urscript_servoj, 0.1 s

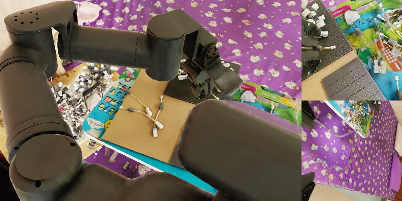R joints 48 -30 -85 -147 -51 64 55, 265 -424 158, 72 36 -60, 42 -91 -3, 82. L joints 93 126 90 -123 -5 41 -66, 487 147 55, 31 -16 -94, -83 44 -34, 10. Camera -73 44 722, 54 28 -80, 46 -89 0
servoj([0.8412, -0.5308, -1.4912, -2.5719, -0.8858, 1.1164, 0.9589]) # right
rq_move(0) # right
servoj([1.6199, 2.1917, 1.5630, -2.1449, -0.0901, 0.7162, -1.1594]) # left
rq_move(223) # left

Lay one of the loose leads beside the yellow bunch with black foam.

servoj([1.6238, 2.1939, 1.5633, -2.1453, -0.0896, 0.7193, -1.1574]) # left
rq_move(255) # left
